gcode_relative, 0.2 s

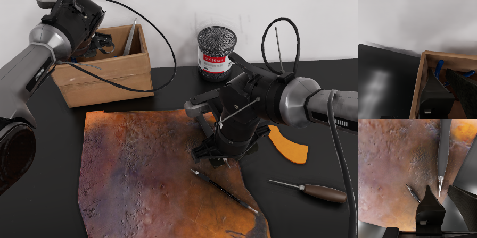R 368 -62 23, 13 3 -99, 35 -94 2, 40. L 597 247 108, 53 34 -78, 30 -93 -20, 31. Camera 40 30 575, 61 -1 -79, -4 -100 -2

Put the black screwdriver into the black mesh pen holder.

T1 G91 G1 X23.8 Y1.0 Z28.0 A3.0 B-5.8 C-0.5 S59.5
T2 G91 G1 X0.0 Y0.0 Z0.0 A0.0 B0.0 C0.0 S31.7
